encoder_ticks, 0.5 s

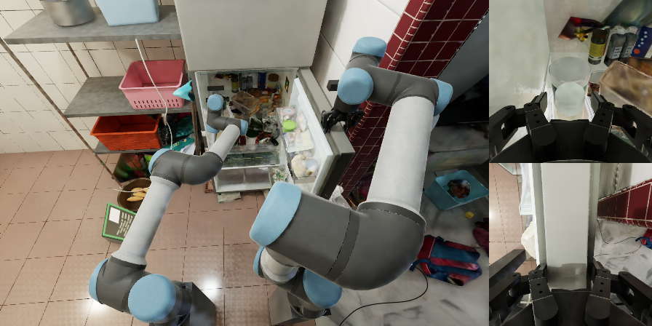R joints -212 -96 87 -80 -91 -33, 443 -373 428, -3 -1 -100, 1 -100 1, 50. L joints -201 -14 28 -160 -73 -12, 1051 75 154, 85 0 -53, 0 -100 0, 60. Camera -104 -13 973, 62 -4 -79, -7 -100 0
-362,961,3037,1133,1010,1677,50,-234,1892,2366,223,1222,1915,60

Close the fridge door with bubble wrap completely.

-362,961,3037,1133,1010,1677,11,-256,1684,2758,12,1219,1925,60
